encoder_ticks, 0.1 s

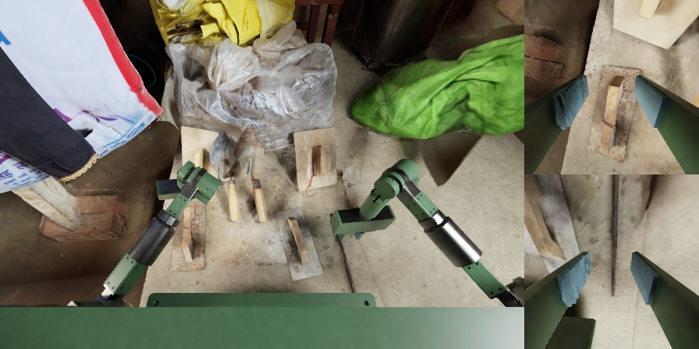R joints 125 -65 -129 -95 41 106 33, 446 -277 122, 1 1 -100, 11 -99 -1, 48. L joints -99 -101 124 -93 29 100 -42, 583 262 138, 30 29 -91, 28 -94 -21, 55. Torso joints 140. Base. Camera 142 -1 875, 58 0 -81, 0 -100 0
3471,1308,579,970,2519,3256,2425,48,918,894,3459,994,2376,3189,1565,55,140,0,0,2048

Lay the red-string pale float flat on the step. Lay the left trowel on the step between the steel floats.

3470,1324,597,894,2506,3264,2449,48,918,894,3459,994,2376,3189,1565,54,140,0,0,2048
